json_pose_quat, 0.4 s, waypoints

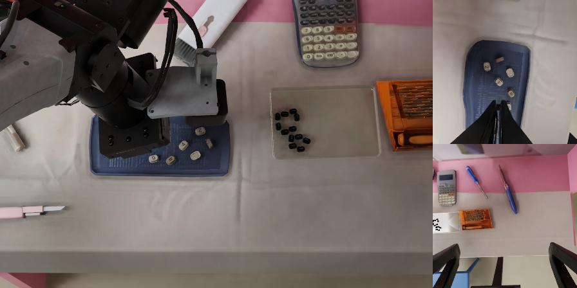R 278 -359 303, 48 1 -87, -1 -100 -2, 98. L 288 85 44, -3 -30 -95, -99 -11 6, 7. Camera -6 -1 835, 34 3 -94, 1 -100 -3
{"right": {"position": [0.278, -0.359, 0.303], "rotation": [0.006, -0.968, 0.009, -0.250], "gripper": 0.098}, "left": {"position": [0.288, 0.085, 0.044], "rotation": [0.125, 0.738, -0.657, 0.091], "gripper": 0.007}}

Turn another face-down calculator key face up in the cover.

{"left": {"position": [0.306, 0.087, 0.035], "rotation": [-0.140, 0.745, -0.635, -0.149], "gripper": 0.001}}
